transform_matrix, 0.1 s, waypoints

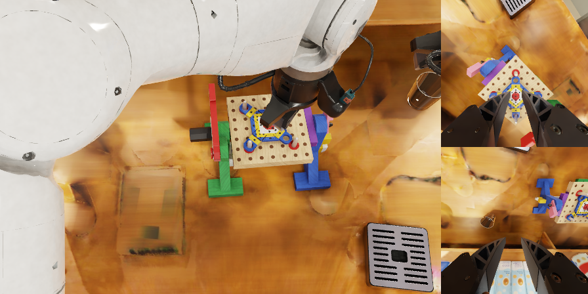R 464 -300 277, 29 3 -96, -5 100 2, 30. L 410 -80 194, -2 0 -100, -74 67 1, 31. Camera 94 39 784, 42 -1 -91, -4 -100 0
right matrix: -0.955 -0.047 0.294 0.464 -0.040 0.999 0.032 -0.300 -0.295 0.019 -0.955 0.277; gripper: 0.030
left matrix: -0.668 -0.744 -0.017 0.410 -0.744 0.668 0.003 -0.080 0.009 0.015 -1.000 0.194; gripper: 0.031

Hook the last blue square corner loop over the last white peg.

right matrix: -0.951 -0.046 0.306 0.464 -0.038 0.999 0.032 -0.301 -0.308 0.019 -0.951 0.277; gripper: 0.031
left matrix: -0.671 -0.741 -0.020 0.403 -0.741 0.671 0.005 -0.086 0.010 0.019 -1.000 0.194; gripper: 0.032
